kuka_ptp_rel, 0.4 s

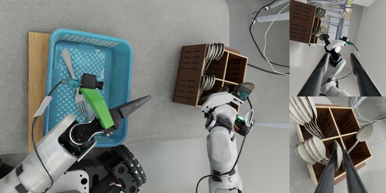R joints -9 -45 3 -23 1 -39 79, 279 -352 179, 53 -65 -54, -52 -75 40, 9. L joints -30 11 -37 -12 -123 24 19, 278 -56 235, 40 -92 0, 16 6 98, 35. Camera 312 193 716, -5 -47 -88, -1 -88 48

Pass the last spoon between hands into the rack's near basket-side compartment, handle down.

R: PTP_REL {A1 0.48, A2 2.66, A3 -2.00, A4 -1.28, A5 -2.53, A6 2.36, A7 1.27}
R: GRIP(20.2)
L: GRIP(35.1)
